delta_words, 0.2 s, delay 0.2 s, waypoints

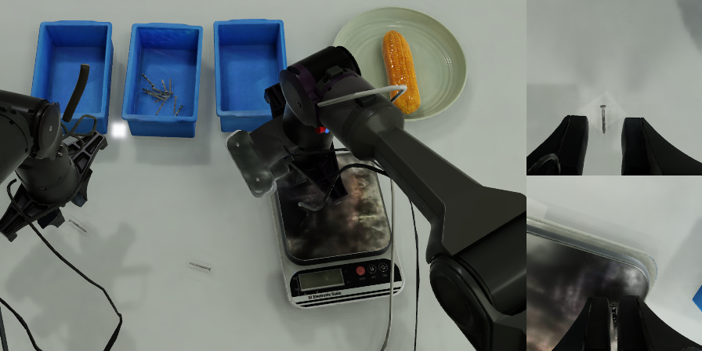R 76 786 372, -2 100 3, -48 -3 88, 3. L -211 811 326, 0 100 0, 61 0 79, 19. Camera 856, 4 91 42, 100 -4 0

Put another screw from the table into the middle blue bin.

R up 1 away 1 tipaway 0 close 3 L down 6 near 2 tipnear 1 ccw 1
